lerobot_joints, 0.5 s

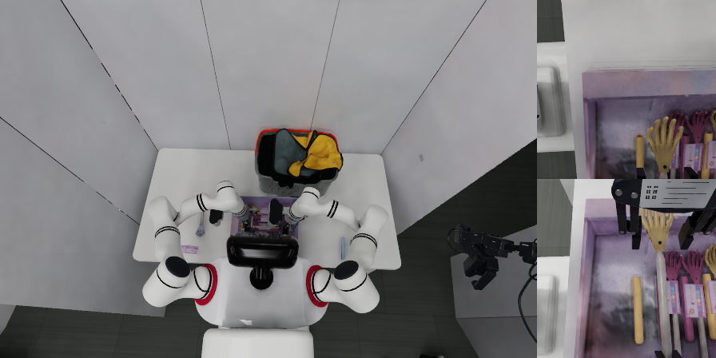R joints 50 92 -128 -98 -114 -81 158, 275 -67 110, 0 25 -97, 100 -1 0, 8. L joints -54 -96 121 99 114 91 20, 272 54 140, -1 -21 -98, 100 -3 0, 42. Camera -104 -16 1292, 46 1 -89, 2 -100 0
{"right_j1.pos": 50.3, "right_j2.pos": 92.4, "right_j3.pos": -127.8, "right_j4.pos": -97.9, "right_j5.pos": -114.1, "right_j6.pos": -81.3, "right_j7.pos": 158.5, "right_grip.pos": 13, "left_j1.pos": -54.2, "left_j2.pos": -95.9, "left_j3.pos": 121.3, "left_j4.pos": 99.2, "left_j5.pos": 114.2, "left_j6.pos": 91.1, "left_j7.pos": 20.0, "left_grip.pos": 67}

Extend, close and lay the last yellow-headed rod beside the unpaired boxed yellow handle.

{"right_j1.pos": 42.5, "right_j2.pos": 98.4, "right_j3.pos": -135.2, "right_j4.pos": -86.0, "right_j5.pos": -121.8, "right_j6.pos": -69.5, "right_j7.pos": 149.4, "right_grip.pos": 0, "left_j1.pos": -31.0, "left_j2.pos": -79.0, "left_j3.pos": 123.8, "left_j4.pos": 115.0, "left_j5.pos": 116.8, "left_j6.pos": 88.9, "left_j7.pos": 31.5, "left_grip.pos": 69}
